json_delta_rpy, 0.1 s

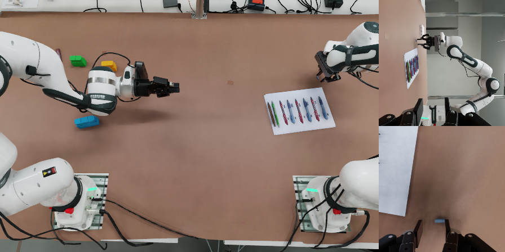R 570 -624 22, 0 -1 -100, 95 31 0, 38. L 412 107 195, -1 -100 0, 0 0 100, 36. Camera -38 56 1038, 32 0 -95, 0 -100 0

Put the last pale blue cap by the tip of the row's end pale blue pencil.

{}
